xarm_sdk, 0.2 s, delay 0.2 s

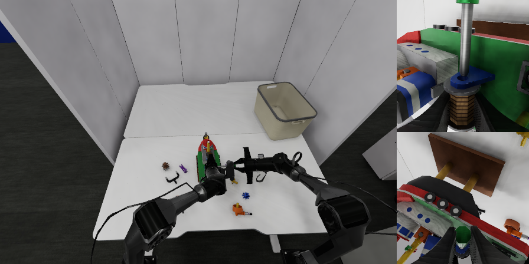R 378 -99 169, 34 70 -62, -87 -1 -49, 15. L 375 21 168, 70 7 -71, -71 -5 -70, 22. Camera -45 70 929, 65 0 -76, -3 -100 -3
right.set_servo_cartesian([377.6, -98.8, 169.4, -141.8, 37.3, -63.6])
right.set_gripper_position(127)
left.set_servo_cartesian([374.7, 20.6, 167.8, -135.3, 0.9, -85.4])
left.set_gripper_position(186)

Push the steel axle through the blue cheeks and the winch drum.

right.set_servo_cartesian([378.7, -96.3, 170.0, -142.1, 37.5, -63.1])
right.set_gripper_position(0)
left.set_servo_cartesian([374.7, 20.7, 167.8, -135.4, 0.9, -85.4])
left.set_gripper_position(0)
